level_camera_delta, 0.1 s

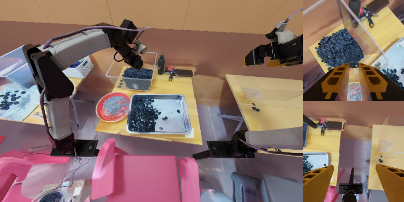R 451 252 359, -1 88 47, 100 1 -1, 94. L -78 371 506, 33 87 37, 74 0 -67, 19. Camera 558, 0 83 56, 100 0 0

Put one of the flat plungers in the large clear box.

L497515528503502498495
